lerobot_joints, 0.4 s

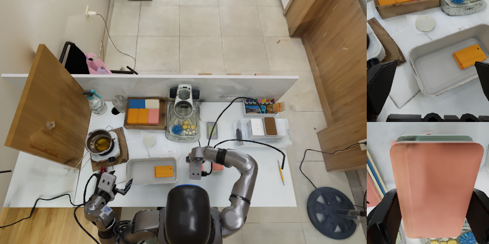R joints -95 -40 94 -2 -7 -15 64, 242 -37 81, -1 0 -100, 5 100 0, 55. L joints 17 40 72 -48 -12 76 -83, 158 272 185, 72 -34 -60, -37 -92 8, 82. Camera 67 27 1037, 37 -1 -93, 1 -100 1
{"right_j1.pos": -95.0, "right_j2.pos": -39.8, "right_j3.pos": 94.5, "right_j4.pos": -2.3, "right_j5.pos": -7.3, "right_j6.pos": -15.3, "right_j7.pos": 64.4, "right_grip.pos": 67, "left_j1.pos": 17.2, "left_j2.pos": 40.4, "left_j3.pos": 71.6, "left_j4.pos": -48.5, "left_j5.pos": -11.6, "left_j6.pos": 76.2, "left_j7.pos": -83.1, "left_grip.pos": 100}

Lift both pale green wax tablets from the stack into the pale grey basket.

{"right_j1.pos": -93.8, "right_j2.pos": -31.7, "right_j3.pos": 87.8, "right_j4.pos": -8.2, "right_j5.pos": -0.6, "right_j6.pos": 17.0, "right_j7.pos": 70.6, "right_grip.pos": 54, "left_j1.pos": 17.2, "left_j2.pos": 40.4, "left_j3.pos": 71.6, "left_j4.pos": -48.5, "left_j5.pos": -11.6, "left_j6.pos": 76.2, "left_j7.pos": -83.1, "left_grip.pos": 100}
